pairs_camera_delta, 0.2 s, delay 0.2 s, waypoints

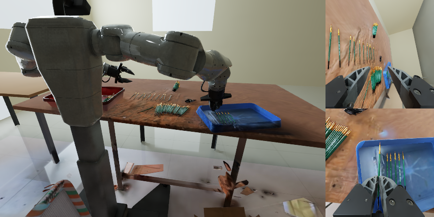R 278 9 853, 15 69 70, 99 -10 -11, 4. L -215 -212 1097, 91 25 32, 39 -76 -51, 47. Camera 416, 0 -91 -40

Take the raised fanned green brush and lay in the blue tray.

R: position x=+18 y=+46 z=+4 rotation rx=-0.3 ry=+0.1 rz=-1.7 grip=-4 | L: position x=-9 y=-3 z=+0 rotation rx=+0.2 ry=+0.5 rz=+0.1 grip=+1
